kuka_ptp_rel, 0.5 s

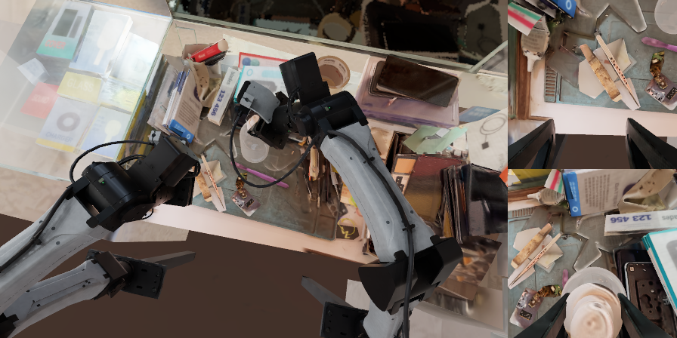R joints 34 125 120 -57 -26 -37, 397 46 191, 10 60 -79, 98 -20 -3, 37. L joints -33 75 64 -65 -11 -35, 237 193 171, 30 3 -95, 6 -100 -1, 60. Camera 151 0 776, 24 5 -97, 20 -98 0

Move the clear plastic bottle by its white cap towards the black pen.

R: PTP_REL {A1 0.01, A2 0.16, A3 9.68, A4 -8.82, A5 0.87, A6 1.46}
R: GRIP(25.6)
L: PTP_REL {A1 0.00, A2 0.00, A3 0.00, A4 -0.07, A5 0.00, A6 -0.02}
L: GRIP(60.2)
